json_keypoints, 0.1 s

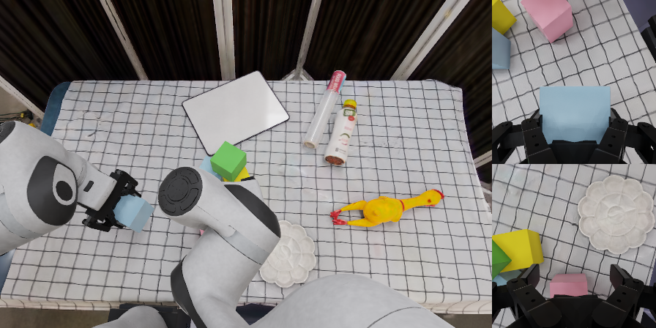R 284 22 151, 9 -22 -97, -96 -28 -3, 85. L 288 291 141, -10 -28 -95, -94 34 -1, 61. Camera 147 3 839, 37 2 -93, 7 -100 1
{"right": {"points": [272.4, 48.5, 267.2, 334.0, 36.3, 152.3, 233.3, 6.8, 149.4]}, "left": {"points": [299.5, 325.2, 255.8, 249.6, 305.4, 141.1, 325.9, 277.4, 141.5]}}

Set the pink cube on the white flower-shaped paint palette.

{"right": {"points": [271.0, 86.3, 239.1, 329.9, 72.7, 122.9, 229.4, 42.2, 123.0]}, "left": {"points": [275.2, 351.7, 231.9, 243.3, 327.8, 116.8, 281.8, 312.6, 116.7]}}
